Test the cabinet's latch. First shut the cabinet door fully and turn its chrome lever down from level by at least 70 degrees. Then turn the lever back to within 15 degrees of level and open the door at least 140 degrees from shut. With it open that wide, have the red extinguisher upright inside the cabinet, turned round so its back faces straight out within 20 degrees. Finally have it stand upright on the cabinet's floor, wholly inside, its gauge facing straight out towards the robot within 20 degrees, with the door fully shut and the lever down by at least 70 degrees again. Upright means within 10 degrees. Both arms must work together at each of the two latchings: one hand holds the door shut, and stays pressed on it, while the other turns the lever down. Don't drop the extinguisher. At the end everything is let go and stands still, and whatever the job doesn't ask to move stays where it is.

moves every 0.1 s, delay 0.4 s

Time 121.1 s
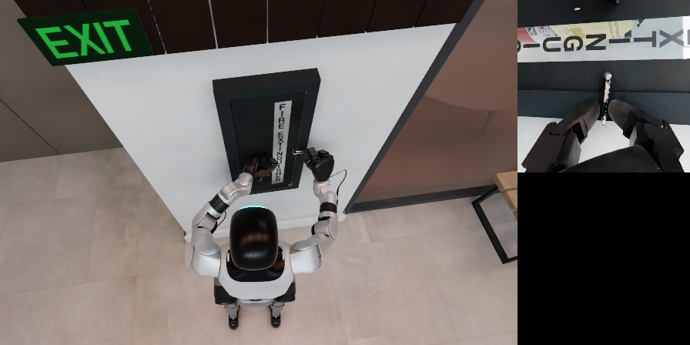C561 R539739404443514581497401515004e554745332 L513738391599512508492501600000e452743339

R499502501499500507500 L497500504
R499505500498500515500 L497500504
R498507500497500522500 L497500504
R498508500496500523500 L497500504
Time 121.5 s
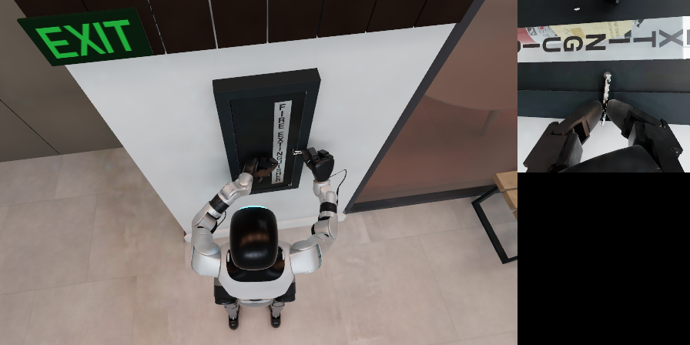C561 R539739404443513581498401515004e553746332 L513738391599512508492501600000e452743339

R497509500496499523500 L497500504
R496509500496499523500 L497500504
R495509500496499523500 L497500504
R495509499495499523500 L497500504
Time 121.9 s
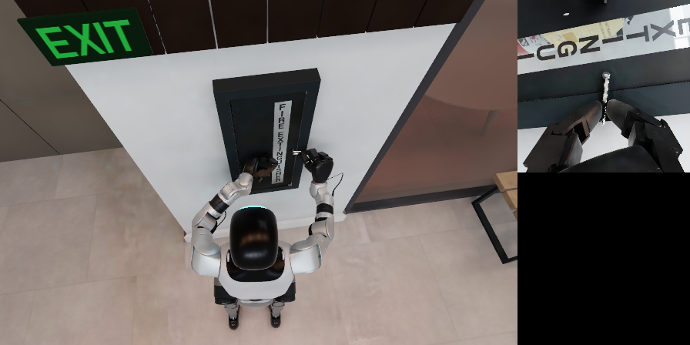C561 R539741404442504581518403517004e551748332 L513738391599512508492501600000e452743339

R494508499495499522500 L497500504
R493508499496499522500 L497500504
R493507499496499522500 L497500504
R492507499496499523500 L497500504
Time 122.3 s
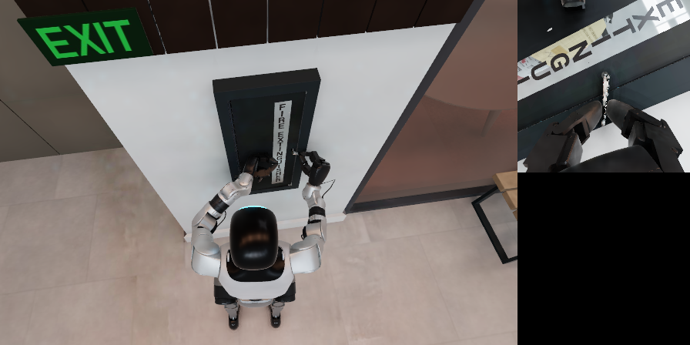C561 R538743404442491581544413522004e546751330 L513738391599512508492501600000e452743339

R491506499496499522500 L497500504
R491506499496499521500 L497500504
R493504499497499514500 L497500504
R493503499498499513500 L497500504
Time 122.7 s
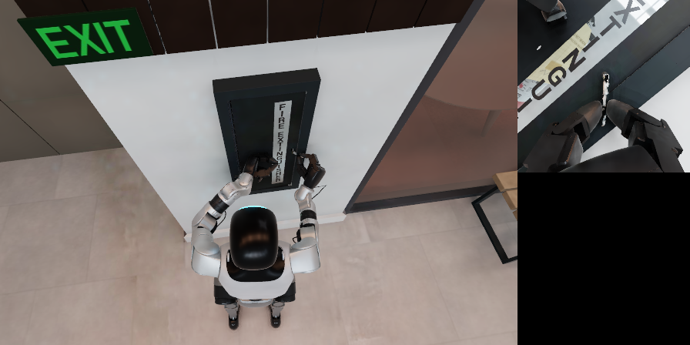C561 R536746404447478582569433526004e540755328 L513738391599512508492501600000e452743339

R493503499498499513500 L497500504
R492503499497499514500 L497500504
R492503499497498513500 L497500504
R492502499498498512500 L497500504
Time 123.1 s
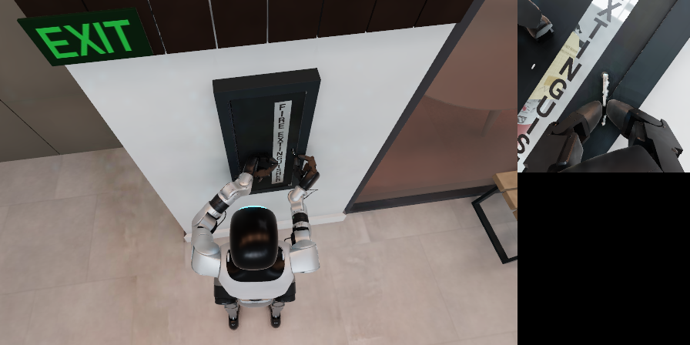C561 R535746403452472583580446528004e535757326 L513738391599512508492501600000e452743339

R492502499498499512500 L497500504
R492502499498499510500 L497500504
R492502499498499509500 L497500504
R492502499499498508500 L497500504
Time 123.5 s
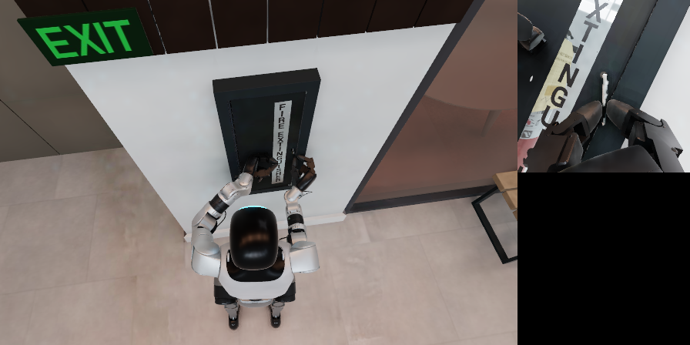C561 R533747403458467584588464530004e532758325 L513738391599512508492501600000e452743339

R492502499499498508500 L497500504
R492501499498498508500 L497500504
R492501499499498505500e498501497 L497500504e500500500
R492501499499498504500 L497500504
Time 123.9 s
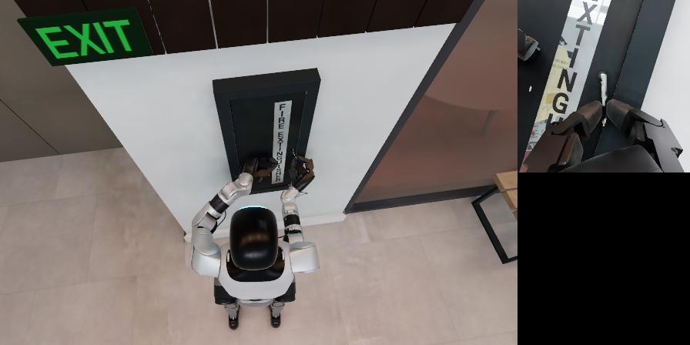C561 R533747403462464585592474530003e529758324 L513738391599512508492501600000e452743339

R492501499499498504500 L497500504
R492501499499499503500e499501498 L497500504e500500500
R492501498499498504500 L497500504
R491501498499498506500 L497500504
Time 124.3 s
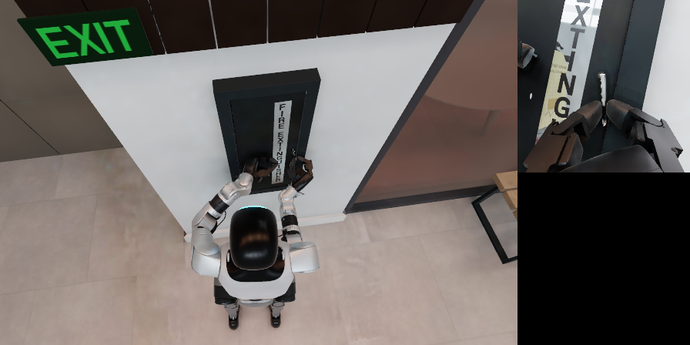C561 R532747403465462586594482530003e528758324 L513738391599512508492501600000e452743339

R491501498499498504500e498501498 L497500504e500499500
R492500498500499505500 L497500504
R491501499500498503500e501501499 L497500504e500499500
R492500498500498504500 L497500504
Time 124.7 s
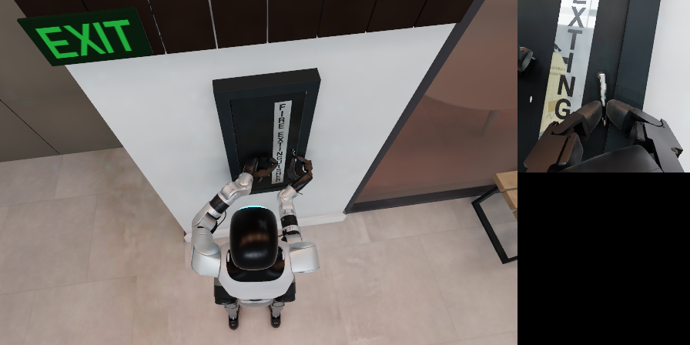C561 R532748403467462586594487530003e528758323 L513738391599512508492501600000e452743339

R490500498499498505500 L497500504
R491500498499498504500e499501498 L497500504e500499500
R491500498500498505500 L497500504
R491500499500498503500 L497500504
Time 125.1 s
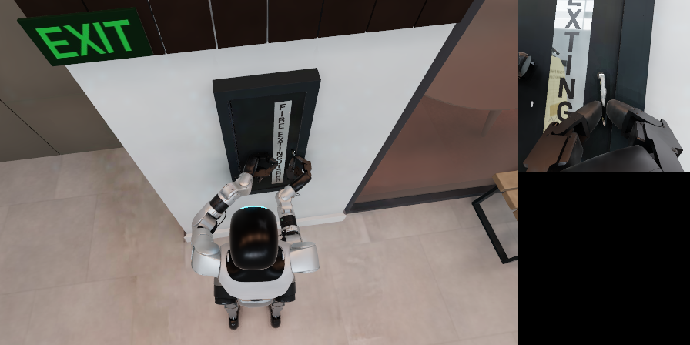C561 R531748403470460587595493530003e528758323 L513738391599512508492501600000e452743339

R493500499 L497500504
R493500499 L497500504
R493500499 L497500504
R493500499 L497500504
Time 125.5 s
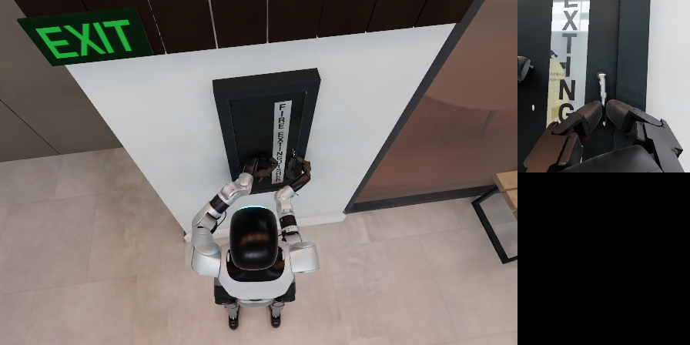C561 R531748403471460587595498530003e528759323 L513738391599512508492501600000e452743339

R493500499 L497500504
R493500499 L497500504
R494500499 L497500504
R494500499 L497500504
R494499499 L497500504
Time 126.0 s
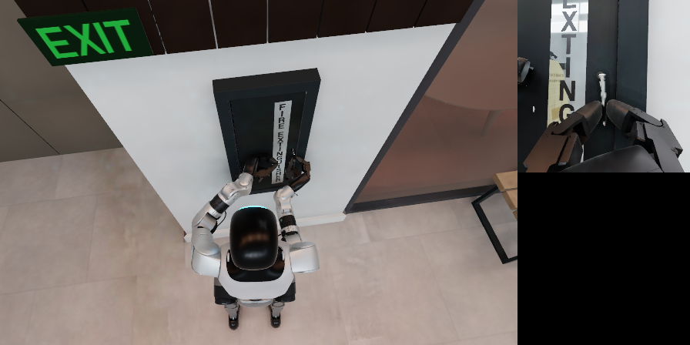C561 R531748403472460587595498530003e528758323 L513738391599512508492501600000e452743339

R497500499501498493528 L497500504
R500500500502498487528 L497500504
R499500500502498489521 L497500504
R502501500501500495514 L497500504
R502499495501501498510 L497500504
